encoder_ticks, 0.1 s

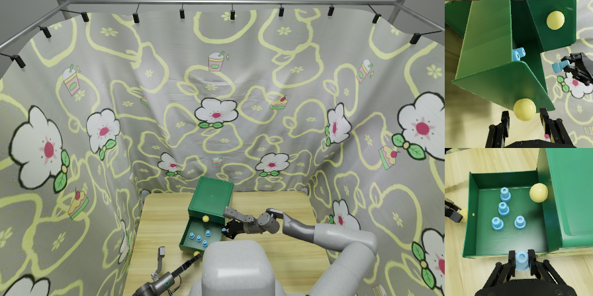R joints 77 52 -101 -115 68 29 8, 366 12 200, 20 69 -69, 96 -29 0, 18. L joints 45 33 -5 -110 -80 31 -31, 272 145 116, 62 -76 -21, -9 -33 94, 45. Camera -81 47 1257, 68 -3 -73, -3 -100 1
2928,2635,902,741,2820,2374,2135,18,2555,2421,1994,801,1134,2402,1693,45

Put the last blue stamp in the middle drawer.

2927,2551,917,752,2869,2433,2068,0,2555,2421,1994,801,1134,2402,1693,46
